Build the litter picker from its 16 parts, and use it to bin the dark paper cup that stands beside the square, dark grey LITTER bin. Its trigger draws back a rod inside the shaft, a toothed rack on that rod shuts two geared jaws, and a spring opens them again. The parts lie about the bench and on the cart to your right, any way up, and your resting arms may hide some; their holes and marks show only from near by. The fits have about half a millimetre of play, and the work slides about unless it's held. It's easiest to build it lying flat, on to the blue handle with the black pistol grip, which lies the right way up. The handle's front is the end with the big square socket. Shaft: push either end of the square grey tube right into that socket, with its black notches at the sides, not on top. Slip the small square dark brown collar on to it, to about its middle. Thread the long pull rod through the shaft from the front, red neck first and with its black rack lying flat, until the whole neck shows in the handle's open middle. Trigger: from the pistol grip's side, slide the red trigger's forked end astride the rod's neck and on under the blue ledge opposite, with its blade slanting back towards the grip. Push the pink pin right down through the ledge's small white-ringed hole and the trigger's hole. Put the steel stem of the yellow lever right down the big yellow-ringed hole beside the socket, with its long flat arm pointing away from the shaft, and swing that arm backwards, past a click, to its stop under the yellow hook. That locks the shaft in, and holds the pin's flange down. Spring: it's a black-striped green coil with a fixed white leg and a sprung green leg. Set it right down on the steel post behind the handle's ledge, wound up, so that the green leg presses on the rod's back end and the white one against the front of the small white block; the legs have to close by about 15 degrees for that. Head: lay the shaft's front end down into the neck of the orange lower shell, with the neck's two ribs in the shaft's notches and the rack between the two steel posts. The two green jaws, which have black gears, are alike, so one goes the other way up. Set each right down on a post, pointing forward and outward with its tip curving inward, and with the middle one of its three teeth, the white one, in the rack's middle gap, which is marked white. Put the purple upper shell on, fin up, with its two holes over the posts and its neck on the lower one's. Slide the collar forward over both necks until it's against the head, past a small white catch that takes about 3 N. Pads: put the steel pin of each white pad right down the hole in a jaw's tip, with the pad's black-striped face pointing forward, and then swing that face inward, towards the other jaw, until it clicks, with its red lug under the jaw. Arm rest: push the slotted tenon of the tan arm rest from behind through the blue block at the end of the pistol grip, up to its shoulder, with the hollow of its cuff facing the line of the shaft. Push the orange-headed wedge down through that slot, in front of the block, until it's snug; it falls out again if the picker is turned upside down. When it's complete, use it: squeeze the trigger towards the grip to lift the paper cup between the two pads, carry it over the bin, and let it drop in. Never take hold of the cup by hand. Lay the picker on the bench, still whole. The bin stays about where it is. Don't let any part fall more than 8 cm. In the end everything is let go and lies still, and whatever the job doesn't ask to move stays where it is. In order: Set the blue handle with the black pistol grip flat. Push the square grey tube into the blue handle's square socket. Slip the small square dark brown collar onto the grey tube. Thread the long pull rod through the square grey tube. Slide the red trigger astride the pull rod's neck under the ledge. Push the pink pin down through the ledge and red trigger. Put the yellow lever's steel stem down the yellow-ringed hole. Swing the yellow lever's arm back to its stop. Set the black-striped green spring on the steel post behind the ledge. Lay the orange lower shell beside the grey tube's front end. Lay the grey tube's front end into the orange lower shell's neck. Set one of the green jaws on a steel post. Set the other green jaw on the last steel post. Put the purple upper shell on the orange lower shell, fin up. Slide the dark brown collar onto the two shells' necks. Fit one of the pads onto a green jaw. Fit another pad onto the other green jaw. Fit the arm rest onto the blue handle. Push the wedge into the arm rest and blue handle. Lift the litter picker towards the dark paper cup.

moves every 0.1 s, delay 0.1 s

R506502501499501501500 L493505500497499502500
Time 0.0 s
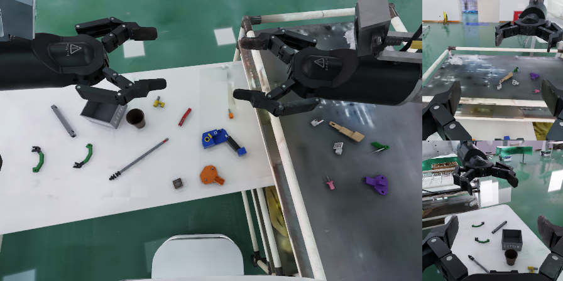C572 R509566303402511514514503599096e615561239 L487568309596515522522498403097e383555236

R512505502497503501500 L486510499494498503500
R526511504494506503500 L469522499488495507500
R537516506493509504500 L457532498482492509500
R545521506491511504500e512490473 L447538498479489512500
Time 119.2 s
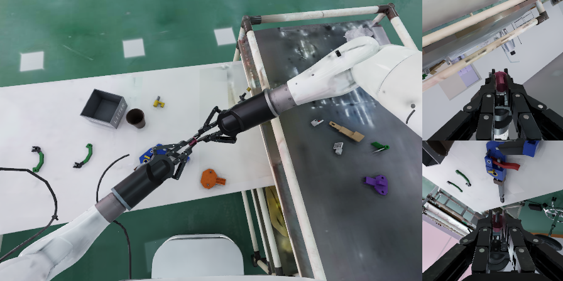C572 R495649302425564484555548432012e585552278 L495648300570519569445452568012e408584200

hold
hold
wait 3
R504497500
R507495501
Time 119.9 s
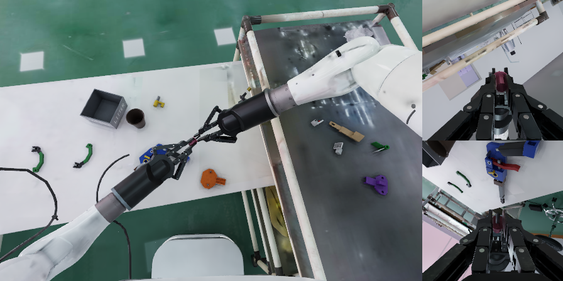C572 R495650302425564484555548432012e586552278 L495648300570519569445452568012e408584200

R514489503
R519484505
R519484506 L498502500504504502490
R516487505 L496503500508508504490
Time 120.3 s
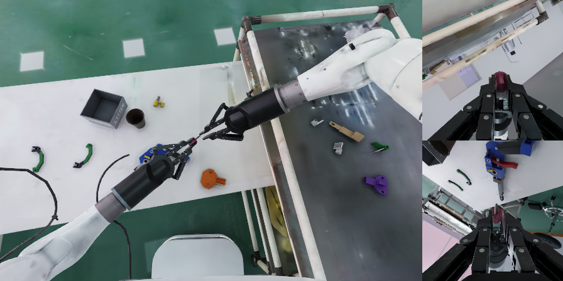C572 R500645303425564484555548432012e588550278 L495648300570518569446451568012e408584203

R509493502 L492507501515516511490
R505497502 L491508500520521516490
L487510503522523521490
L489510500522524523490
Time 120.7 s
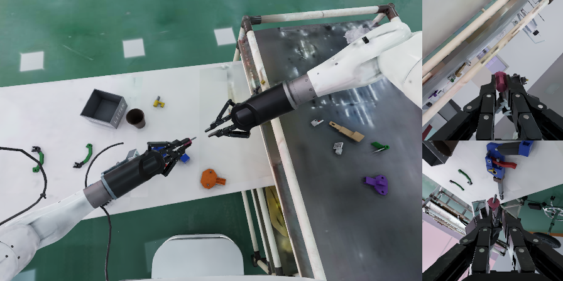C572 R504643304425564484555548431012e590548278 L491652300581519556472429564012e408585219

L486512500524524525490
L483514500525524526490
L484514500526526525490
L483515501526527525490
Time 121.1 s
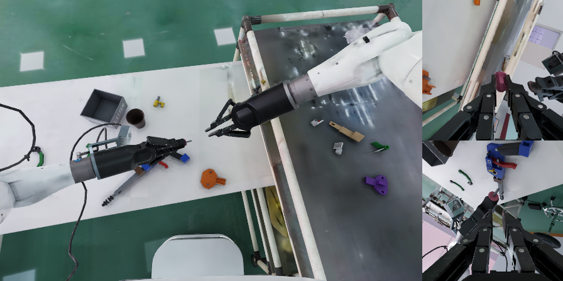C572 R504642304425564484555548432012e590548278 L486657300588533535520409536012e405579237

L484513501525527522490
L484513500525528520490
L485513501524528519490
L489511500524529517490e500481525
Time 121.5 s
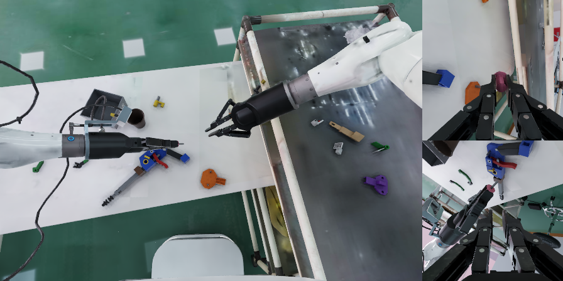C572 R504642304425564484555548432012e590548278 L480662301584551516554417487012e403571250

L485512500524530516490
L484514501522530516490
L487512501521533515490
L486513501522535514490
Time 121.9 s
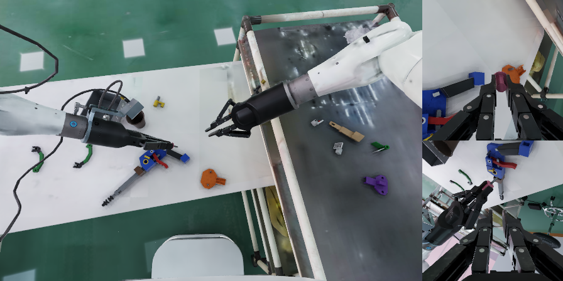C572 R504642304425564484555548432012e590548278 L474667301574567501553442438012e405564261

L486512501521536513490
L484514500520537513490
L484513503518537512490
L484514502516537512490
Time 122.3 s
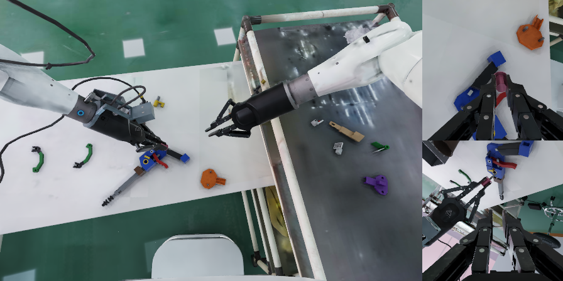C572 R504642304425564484555548432012e590548278 L468672301557581489519474405012e412558271

L484514502514537512490
L483514502513538512490
L482515504513536515490
L482515504514535517490
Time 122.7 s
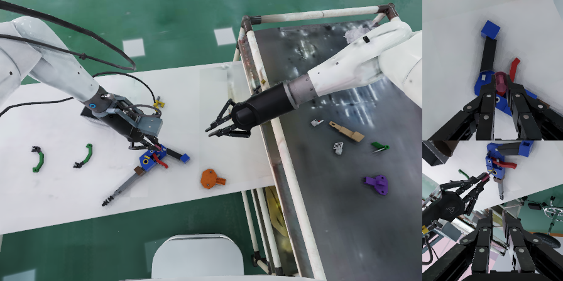C572 R504642304425564484555548432012e590548278 L461678301534592482470492405012e420553278

L483513504517532517490
L480513505519527517490
L486509504515520512490
L492505504510514508490e499503498
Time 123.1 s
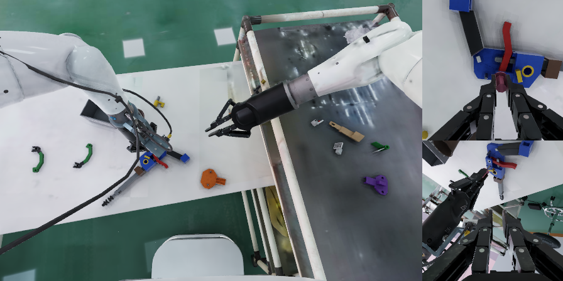C572 R504642304425564484555548432012e590548278 L455683302506600494437499422012e418548279

L494501505505506504490e500505498
L499501500501503501490
L499500502
hold
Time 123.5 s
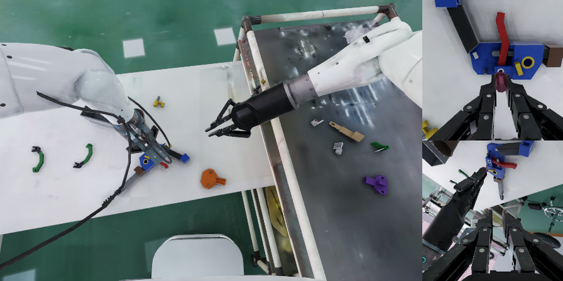C572 R504642304425564484555548432012e590548278 L454684303500600500430500428012e418549279

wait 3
L499502499
L497504499
L497505499500500501490
L497505501
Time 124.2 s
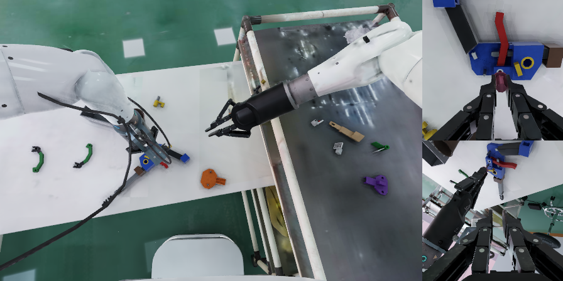C572 R504642304425564484555548432012e590548278 L453685302500600500430500428012e418549279

L499505500
L498504500
L499504501
L499504501
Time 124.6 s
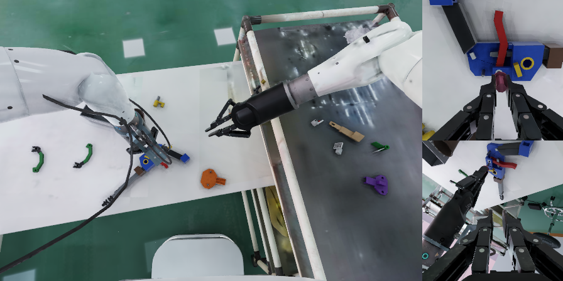C572 R504642304425564484555548432012e590548278 L453686302499600500430500428012e418550278

L499505500
L499506501
L500500500
L500500500
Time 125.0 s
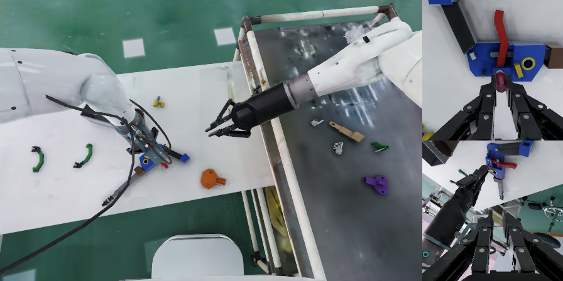C572 R504642304425564484555548432012e590548278 L453687302499600500430499428012e419551278

hold
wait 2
L498498501
L498495501
L499495501
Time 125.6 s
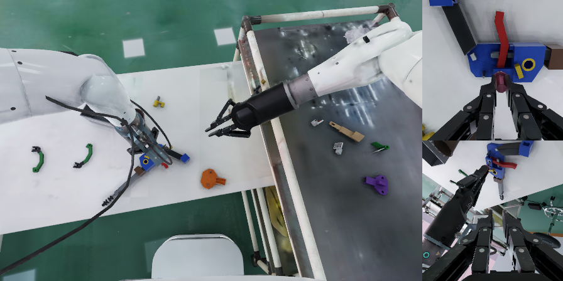C572 R504642304425564484555548432012e590548278 L453686302499600500430500428012e419550278

L499498500
hold
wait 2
L497501500
L496502501
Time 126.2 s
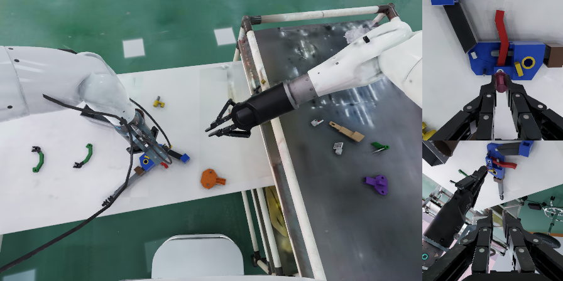C572 R504642304425564484555548432012e590548278 L453686303499600500430500429012e418550279

L496503501
L499504501
L500504500
L501504500
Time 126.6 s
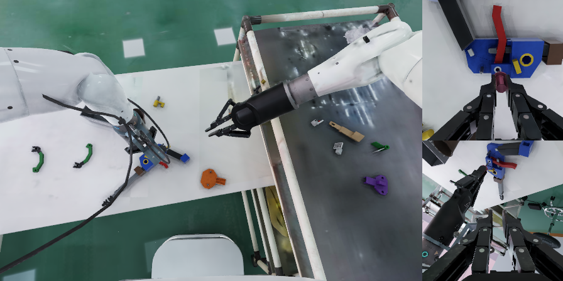C572 R504642304425564484555548432012e590548278 L451687303499600500430499428012e418550278

L502505500
L500500500
hold
hold
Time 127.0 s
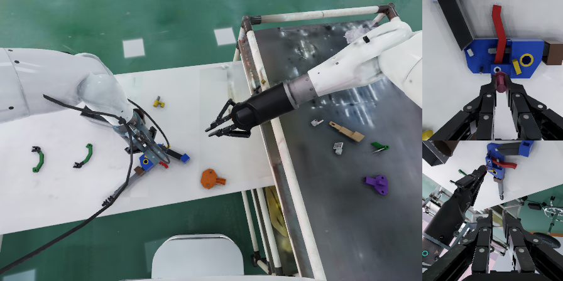C572 R504642304425564484555548432012e590548278 L451687303499600500430499428012e418550278

hold
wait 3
L500498500
L500495500
L499495501
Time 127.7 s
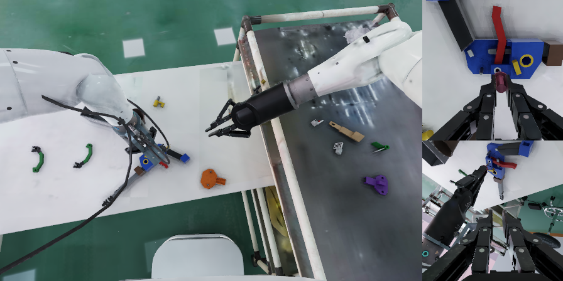C572 R504642304425564484555548432012e590548278 L452687303499600500430500428012e418550278

L499498500
hold
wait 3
L501501500501500502490
L503502501503500504490
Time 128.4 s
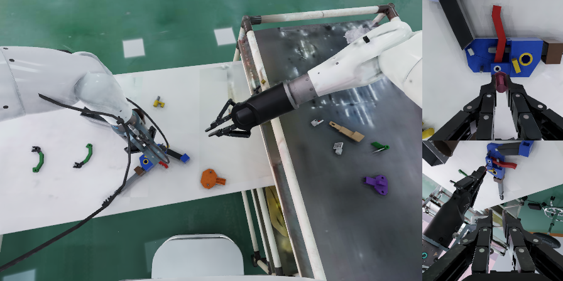C572 R504642304425564484555548432012e590548278 L451686303499600501431500428012e418550278

L505503501502502503490
L504503500
L500503501
L500504500
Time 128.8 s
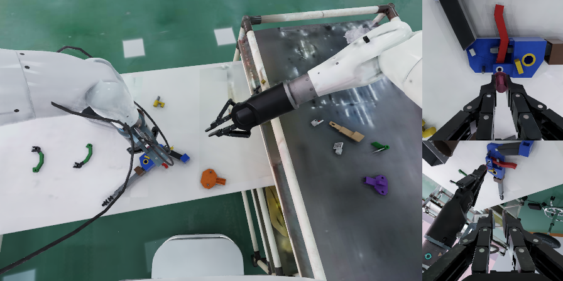C572 R504642304425564484555548432012e590548278 L452687303496600503430499429012e420550279

L501505500
L500500500
hold
hold
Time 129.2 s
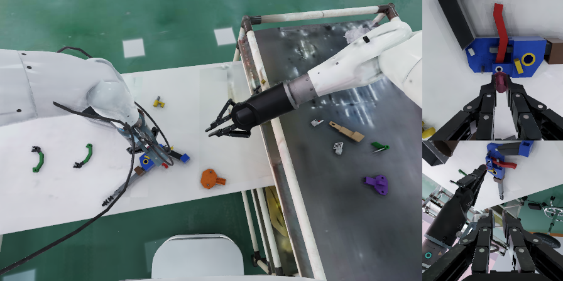C572 R504642304425564484555548432012e590548278 L452687303495600502430498429012e421551279

hold
hold
L500497501
L500494501
L500495501
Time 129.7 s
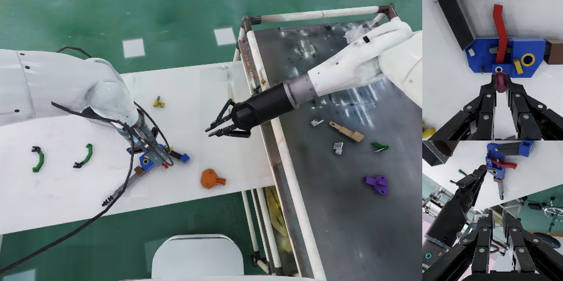C572 R504642304425564484555548432012e590548278 L452686303496600503430499429012e420550279

hold
hold
hold
L502501498
L504502497
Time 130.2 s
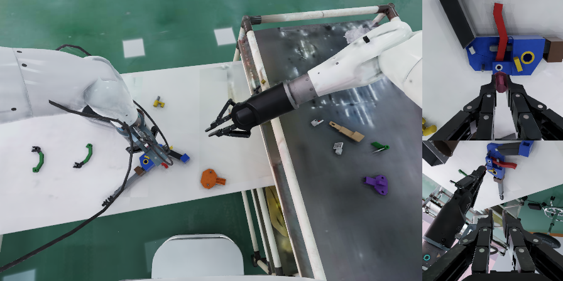C572 R504642304425564484555548432012e590548278 L452686304495600503430499429012e420550279

L504503497
L502504498
L501504500
L501504501
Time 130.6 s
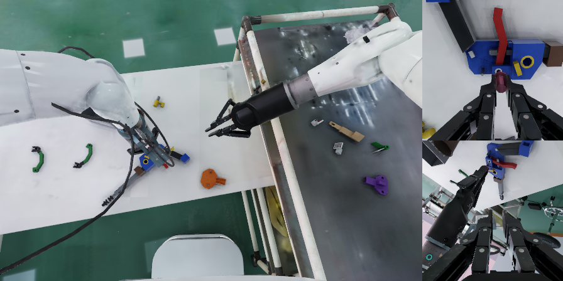C572 R504642304425564484555548432012e590548278 L453687302496600502430499428012e420551279

L501504501
L501505501
L501507500e500509496
L501507500e500510495
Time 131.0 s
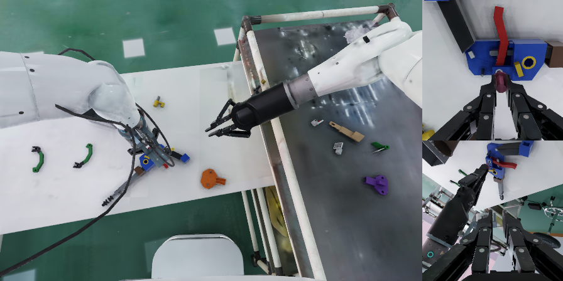C572 R504642304425564484555548432012e590548278 L453688303495600503430499429012e421552279

L501507500
L501507500
L501507501
L501506501
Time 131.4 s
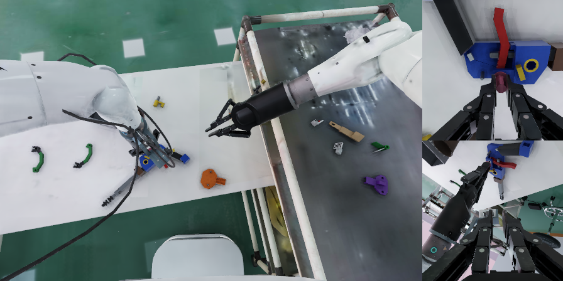C572 R504642304425564484555548432012e590548278 L452691303495600502430499429012e422555278

L502505501
L502504500
L502504500
L502504501
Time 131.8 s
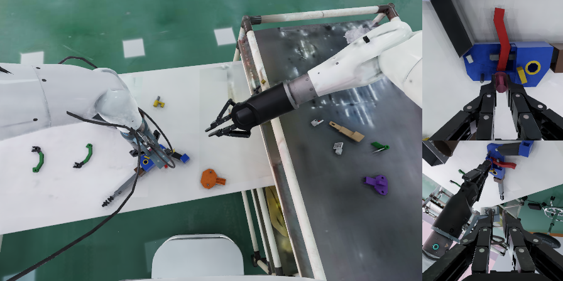C572 R504642304425564484555548432012e590548278 L452693303495600502430498428012e422556277

L502504501
L500500500
hold
hold
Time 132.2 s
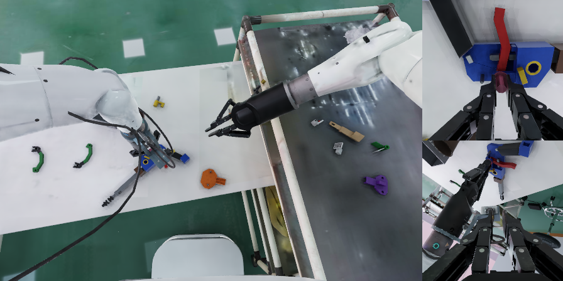C572 R504642304425564484555548432012e590548278 L452693303495600502430498429012e422556277

hold
hold
L500500500500500500514
L500500500500500500508
L500500500500500500506
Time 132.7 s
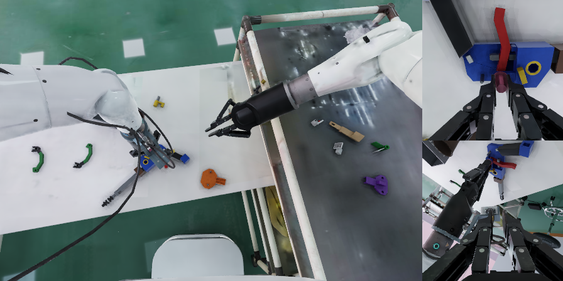C572 R504642304425564484555548432012e590548278 L452693303496600503430499429016e422556277

hold
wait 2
L500495500
L500491500
L499482504501501501500
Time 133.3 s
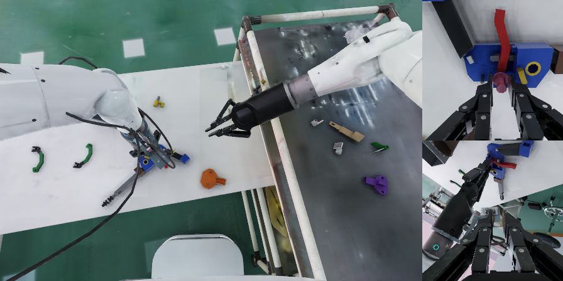C572 R504642304425564484555548432012e590548278 L453692303496600503430499429020e422555277

L500475506502503501500
L499473521506510503500
L497474533509516505500
L497478548511524508523
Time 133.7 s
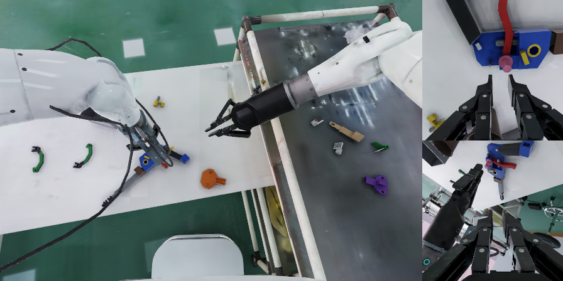C572 R504642304425564484555548432012e590548278 L453684306494600507426500433020e420550279

L500481556512530509523
L500486559513532509517e506501502
L500490558514534509505e498505497
L501504550515532508500
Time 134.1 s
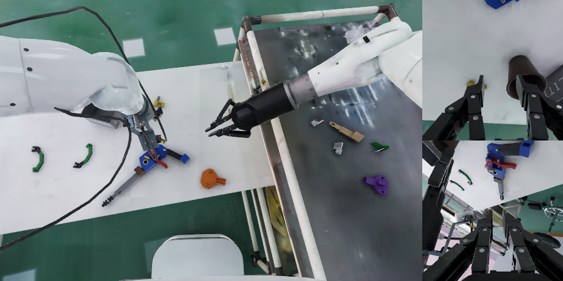C572 R504642304425564484555548432012e590548278 L451676330489595530404497473042e422548281

L499515545517531507500
L498529534515527505500
L496536529513523505500
L498530519508515504500
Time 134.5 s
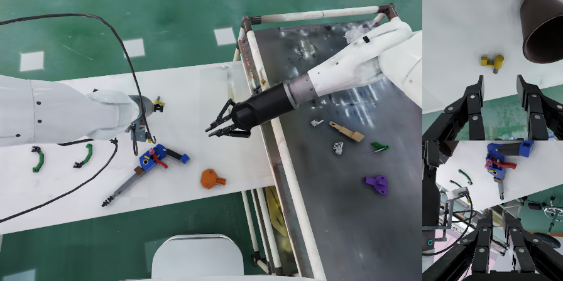C572 R504642304425564484555548432012e590548278 L451683348498585553401490513042e419556276

L501521511504510503500
L505508507502505501500e503512493
L503503501e500507495
hold
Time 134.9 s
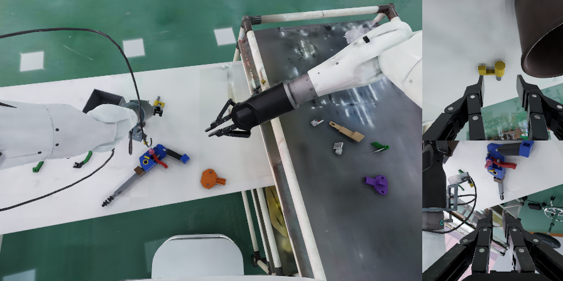C572 R504642304425564484555548432012e590548278 L451690352502582557404486524042e420563271

L498499501
hold
hold
hold
hold
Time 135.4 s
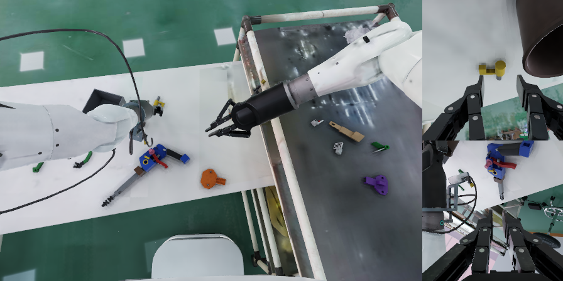C572 R504642304425564484555548432012e590548278 L451690352502582557404486524042e420564271

L500504505500500500486
L500509509500499500486
L502511509500499500489
L505511505
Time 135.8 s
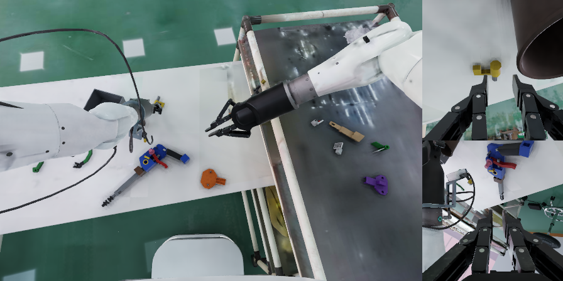C572 R504642304425564484555548432012e590548278 L450692354501582558404485523030e422565271

L504510505
L503508504
L503505502
L503505502
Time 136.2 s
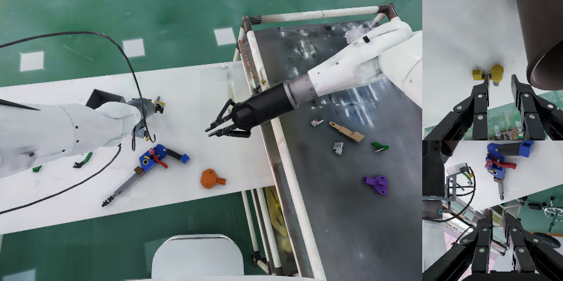C572 R504642304425564484555548432012e590548278 L450695357501582558404485523028e426567271

L502506503
L503507503
L504506502
L504503500500500499472
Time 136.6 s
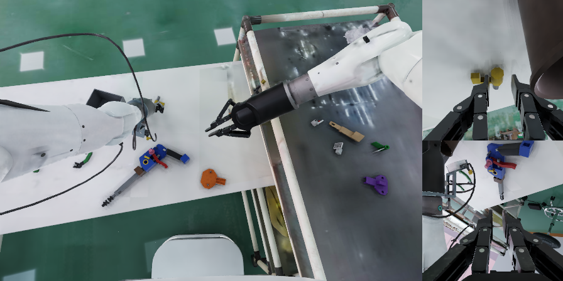C572 R504642304425564484555548432012e590548278 L450697358501582558404485523028e429568271

L503501499500500499471e499503497
L502500500500500500481
L499500500500500500485
L500500500500500500485
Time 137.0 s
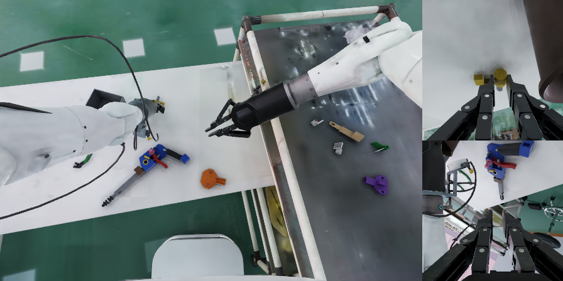C572 R504642304425564484555548432012e590548278 L451698358501582558404485523016e429569270

L501500500500500500485
hold
hold
hold
hold
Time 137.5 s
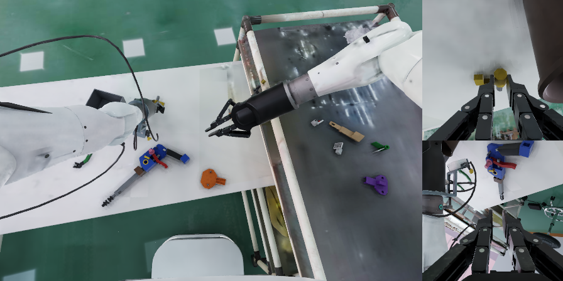C572 R504642304425564484555548432012e590548278 L451698358501582558404485523016e429569271

R500503499505496500500 L503497497496496497490
R501506499509492499500 L505495494493492494490
R503511500516485498500 L511488489487483487490
R504515502523479497500 L515485482481476483490
R503517500527475497528 L521480479477469478490e504473518
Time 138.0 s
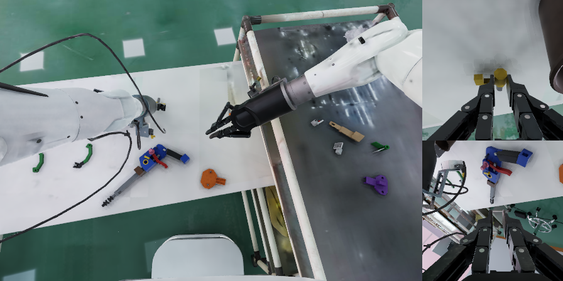C572 R504646303429568484566557451012e590547278 L453696355502588548401496511015e430563275

R504518500528474498528 L526479474473464474490e510484512
R506519501529474498519 L535479471474459470490e509491507
R505519502530473498505 L545481468476458467490
R505519501530472499500 L538485473482463472490
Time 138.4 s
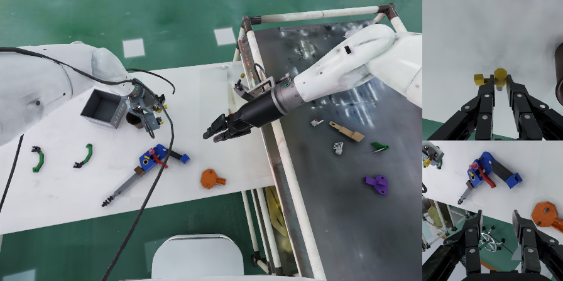C572 R505653303436576487576565507039e593546277 L459690346514596524409522465015e431557279

R505519501530472499500 L521491476485466479490
R505519500531472499500 L517492477485466480490
R505519500532471499500 L517492479484467479490
R507519500532472499500 L517492479483466478490
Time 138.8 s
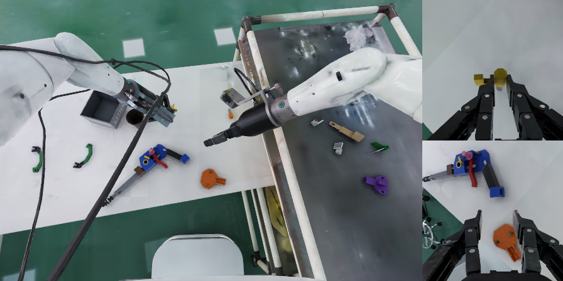C572 R506660303440580496560548564039e598548272 L471685336537592515449534421015e427559277

R506519499532472499500 L517492479482465478490e475514481
R506518499530475499500 L517492478482467478490
R506517498528478499500e514522470 L517491478481467477490
R505513498520485499500e510518475 L517491479480467476490
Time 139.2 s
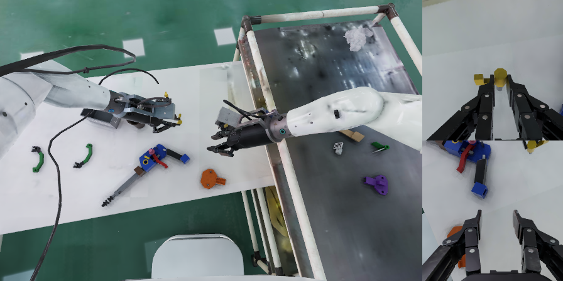C572 R507667303440579509526509596039e604553264 L479682328557580516502518402015e419565269

R505511495511491499500 L516491479480468476490
R502505498505496500500 L517492480481468475490
L517492479481469474490
L516492478482469474490
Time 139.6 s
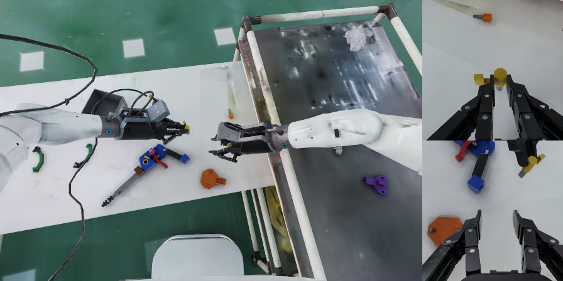C572 R508670302439578513514494599039e606558258 L487678320574562527546482413015e414575255

L517491480483470474490e499529447
R501500502 L516491479485470474490e505528438
L517491481487468474490
L518492479488468478490
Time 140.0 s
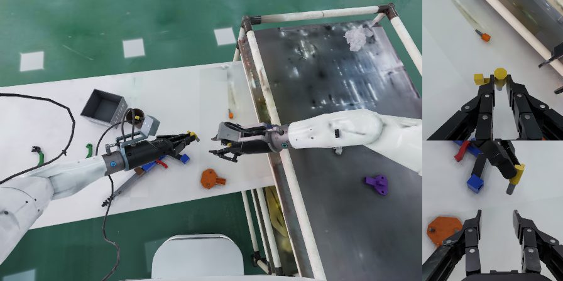C572 R508670302438578514515494599039e606558258 L494674312577541549564445446015e415586232

L516494481488469482490
L511494488491477489490
L507497492494484494490
L501498499497492497490
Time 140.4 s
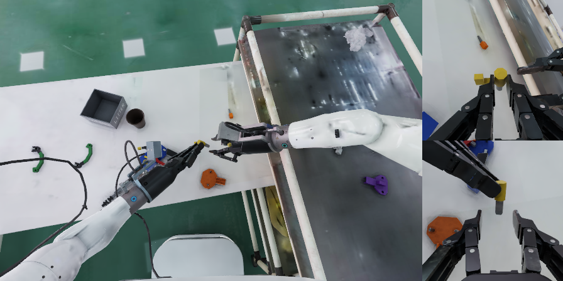C572 R508670302438578514515494599039e606558258 L500672305563534570564426479015e423592205

L501501498498497498490
L499500502
hold
hold
